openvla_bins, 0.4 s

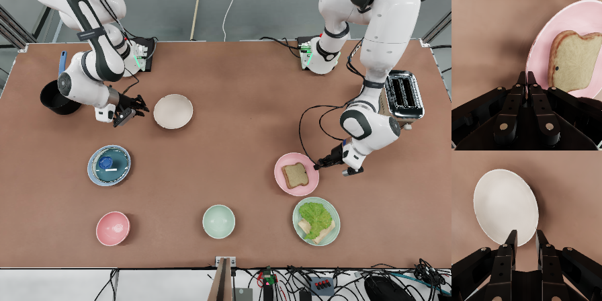R -370 -176 1030, 38 9 92, -77 59 26, 28. L 410 74 1019, -40 43 81, -87 9 -48, 5. Camera 1042, -1 -34 -94

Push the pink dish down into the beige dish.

128 128 128 128 128 128 82 97 109 125 128 128 128 0
